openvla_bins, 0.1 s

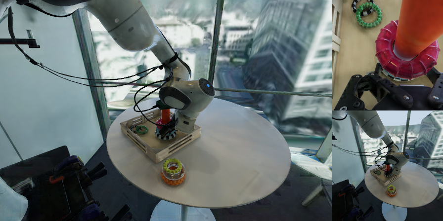R 15 108 770, -35 54 77, 78 -29 55, 86. Camera 489, 0 -88 -47

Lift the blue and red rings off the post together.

127 127 127 128 128 128 180
